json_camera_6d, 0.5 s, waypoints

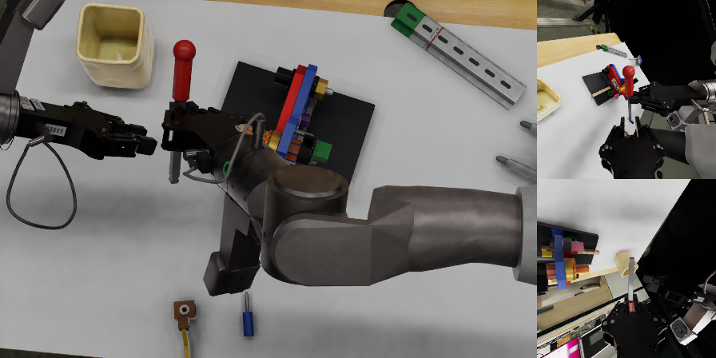R -91 -72 888, -45 -43 78, -88 10 -46, 10. L -138 -42 891, 82 14 56, 45 44 -78, 23. Camera 1087, 0 -20 -98
{"right": {"position": [-0.091, -0.072, 0.888], "rotation": [-0.122, 0.898, 0.422, -0.882, 0.097, -0.460], "gripper": 0.010}, "left": {"position": [-0.138, -0.042, 0.891], "rotation": [0.356, -0.886, -0.297, 0.449, 0.442, -0.777], "gripper": 0.023}}

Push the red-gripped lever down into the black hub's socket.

{"right": {"position": [-0.091, -0.072, 0.888], "rotation": [-0.122, 0.898, 0.422, -0.882, 0.096, -0.461], "gripper": 0.000}, "left": {"position": [-0.108, -0.037, 0.911], "rotation": [0.345, -0.889, -0.300, 0.450, 0.437, -0.779], "gripper": 0.025}}
